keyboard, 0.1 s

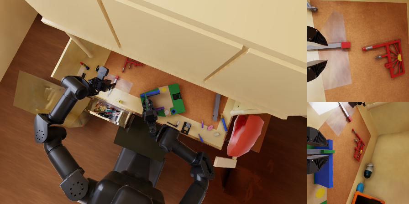R -40 987 121, -22 47 86, 97 0 24, 18. L -288 1047 254, 26 91 32, 85 -6 -52, 29. Camera 1126, 0 99 12, 100 0 0

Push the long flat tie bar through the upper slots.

-
